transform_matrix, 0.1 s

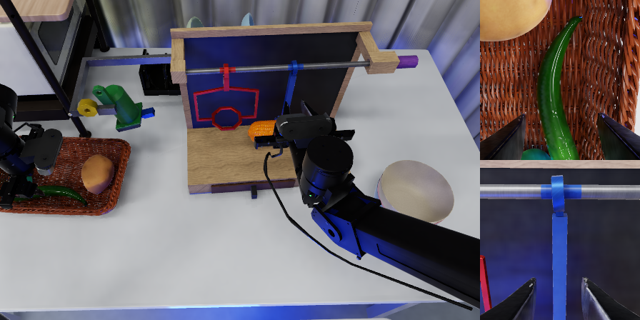R 410 -129 245, 100 9 -3, 9 -100 -1, 29. L 339 376 102, 8 -1 -100, -99 7 -8, 48. Camera -4 -4 699, 55 -4 -84, -3 -100 3
right matrix: 0.029 0.086 0.996 0.410 -0.004 -0.996 0.086 -0.129 1.000 -0.006 -0.028 0.245; gripper: 0.029
left matrix: -0.066 -0.995 0.076 0.339 -0.998 0.066 -0.006 0.376 0.001 -0.076 -0.997 0.102; gripper: 0.048

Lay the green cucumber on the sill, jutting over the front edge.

right matrix: 0.040 0.077 0.996 0.411 0.011 -0.997 0.076 -0.130 0.999 0.008 -0.041 0.242; gripper: 0.030
left matrix: -0.046 -0.998 0.045 0.347 -0.996 0.043 -0.077 0.384 0.075 -0.049 -0.996 0.095; gripper: 0.047
